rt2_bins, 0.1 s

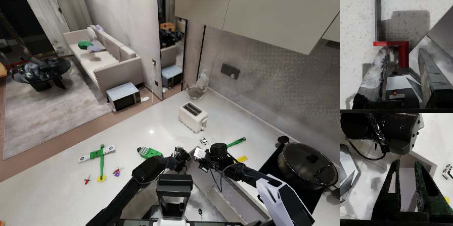R 317 -128 239, 50 54 -67, 85 -44 29, 16. L 415 -28 11, 60 -2 -80, -14 -99 -7, 35. Camera -50 2 966, 70 3 -72, 4 -100 0

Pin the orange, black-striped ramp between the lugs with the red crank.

0 128 128 128 128 128 128 213 128 129 127 128 128 128 255
